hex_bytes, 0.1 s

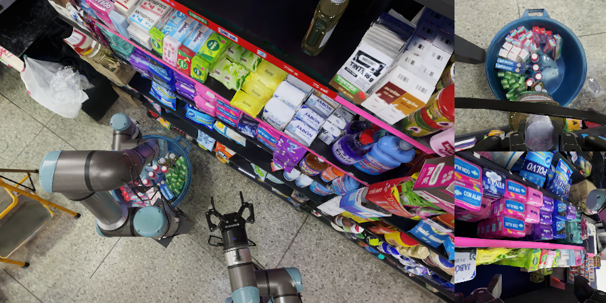R -4 970 102, -19 18 97, -98 0 -19, 88. L -428 1448 409, 0 100 0, -72 0 69, 35. Camera 2189, 0 97 24, 100 0 0

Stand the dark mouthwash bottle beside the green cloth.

80080080080080080000084373C77D8007FF84BFFD
